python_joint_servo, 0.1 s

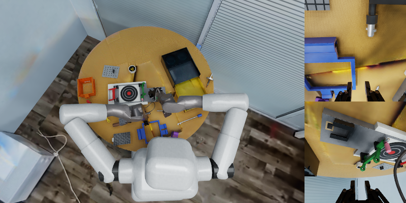R joints 100 23 -111 -108 -47 -14 53, 465 39 160, 60 29 -75, -44 90 0, 20. L joints -104 37 123 -120 92 -50 0, 293 75 58, 5 -21 -98, 98 20 1, 26. Camera 38 52 1227, 31 -1 -95, -2 -100 0
right.servo_j([1.747, 0.407, -1.938, -1.877, -0.824, -0.245, 0.933])
right.gripper.move(0.020)
left.servo_j([-1.820, 0.645, 2.145, -2.086, 1.612, -0.877, 0.006])
left.gripper.move(0.026)

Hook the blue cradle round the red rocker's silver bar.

right.gripper.move(0.019)
left.servo_j([-1.811, 0.621, 2.138, -2.087, 1.584, -0.883, -0.025])
left.gripper.move(0.027)
